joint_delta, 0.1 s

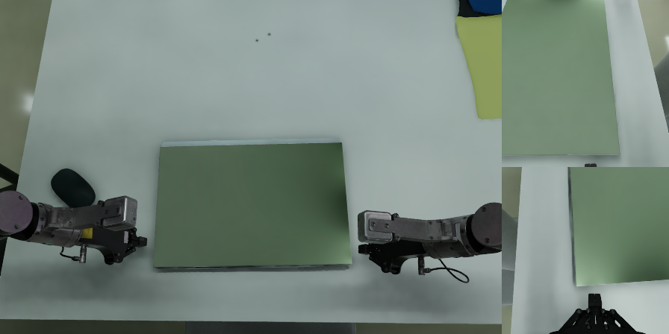R joints 87 73 -127 -115 39 11 31, 277 -164 45, 2 58 -81, 100 -4 0, 0. L joints -83 81 119 -109 -34 7 -43, 283 238 42, 2 -56 -83, -100 -7 3, 0. Camera 138 4 864, 33 4 -94, 3 -100 -4

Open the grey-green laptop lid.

R496500496506492483504500 L507506505502502479502500
